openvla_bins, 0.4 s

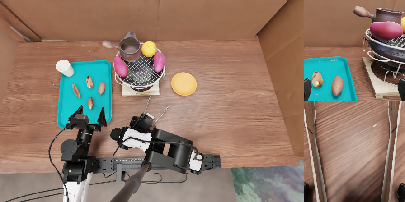R -27 122 832, 35 -30 89, 85 50 -17, 93. L -262 36 661, 12 -93 36, 99 9 -7, 93. Camera 849, 1 -31 -95

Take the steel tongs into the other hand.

132 116 92 129 122 130 255 128 128 128 128 128 128 255
